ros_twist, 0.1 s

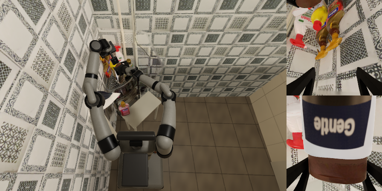R 605 173 297, 67 66 -35, -70 72 1, 70. L 577 226 465, 41 31 -86, -62 78 -1, 59. Camera -158 -35 1229, 47 0 -88, 0 -100 0

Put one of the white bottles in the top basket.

right_twist: {linear: {x: 0.033, y: 0.043, z: -0.025}, angular: {x: 0.00, y: -0.02, z: -0.03}}
right_gripper: {position: 0.029}
left_twist: {linear: {x: -0.021, y: -0.004, z: 0.017}, angular: {x: 0.01, y: 0.02, z: -0.02}}
left_gripper: {position: 0.060}
